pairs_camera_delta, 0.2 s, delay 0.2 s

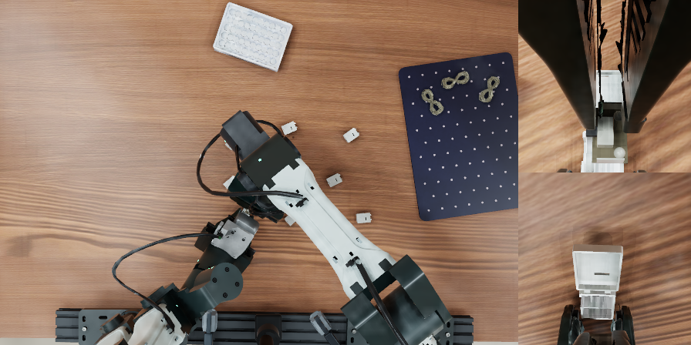R -12 60 850, -21 37 91, 86 51 -1, 10. L -30 87 878, 42 -67 61, 85 52 -1, 15. Camera 894, -1 0 -100

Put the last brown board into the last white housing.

R: position x=-2 y=+4 z=+7 rotation rx=-0.6 ry=+0.7 rz=+1.8 grip=-4 | L: position x=-2 y=+1 z=+4 rotation rx=-0.2 ry=-0.3 rz=+0.0 grip=-10
